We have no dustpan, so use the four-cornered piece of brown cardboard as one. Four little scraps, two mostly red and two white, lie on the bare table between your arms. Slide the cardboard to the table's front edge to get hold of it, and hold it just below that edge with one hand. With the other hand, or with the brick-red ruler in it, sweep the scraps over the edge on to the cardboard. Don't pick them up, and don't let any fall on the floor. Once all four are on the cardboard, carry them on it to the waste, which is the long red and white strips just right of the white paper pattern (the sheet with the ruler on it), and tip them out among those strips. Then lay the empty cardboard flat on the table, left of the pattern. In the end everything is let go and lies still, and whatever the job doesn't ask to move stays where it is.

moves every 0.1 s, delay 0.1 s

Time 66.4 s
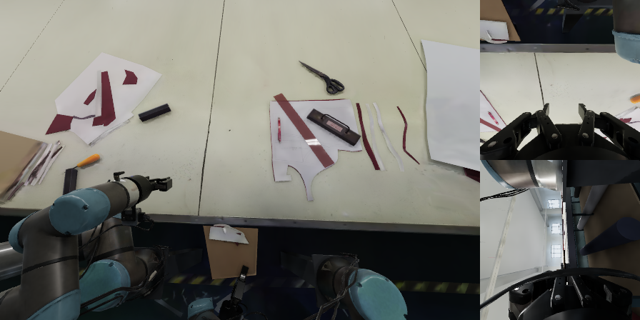C568 R502695227535495593496600507005 L428658297502588547400500504067

R506468511500504501495
R504478508
R503486505
R502492503
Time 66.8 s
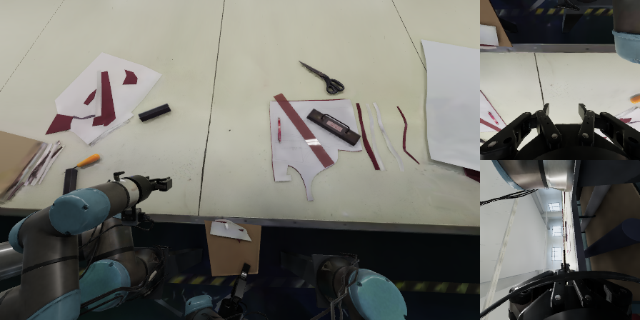C568 R504687230539495592496600508005 L428658297502588547400500504067

R501495502
R500497501
hold
hold
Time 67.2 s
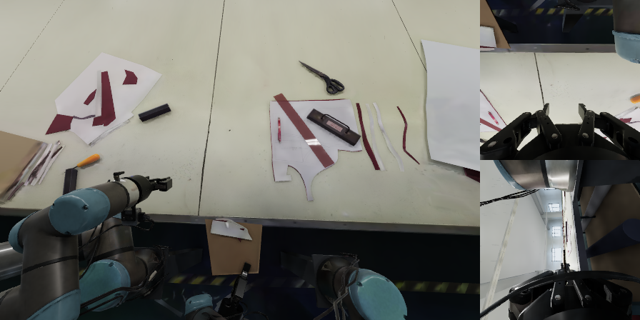C568 R504686230539495592496600507005 L428658297502588547400500504067

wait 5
R503496505500503500495
R505491511500505500495
R512481523500510500495
R517472533500515500495
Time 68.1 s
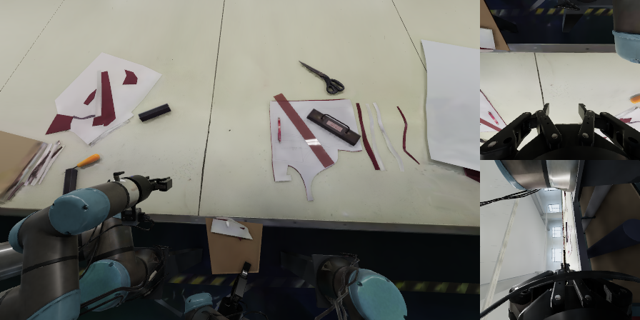C568 R504685231541495591496600507005 L428658297502588547400500504067

R527463547500521500495
R535457559500525500495
R545457570500528500495
R553459577500530500495
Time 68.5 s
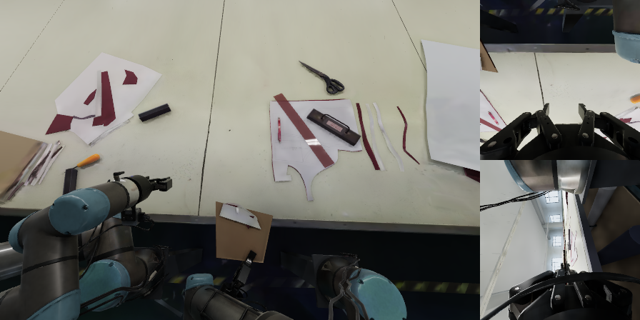C568 R510677242554495584497600508005 L428658297502588547400500504067

R561466582500530500495
R567472585500529500495
R573479586500528500495
R576484587500528500495
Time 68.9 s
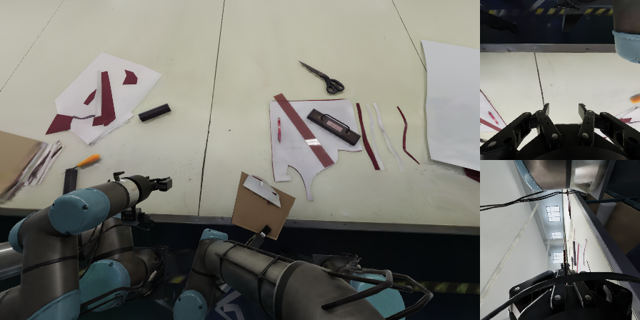C568 R524668261573495568499600508005 L428658297502588547400500504067

R578487587500527500495
R579488587500527500495
R580489586500527500495
R581490586500527500495
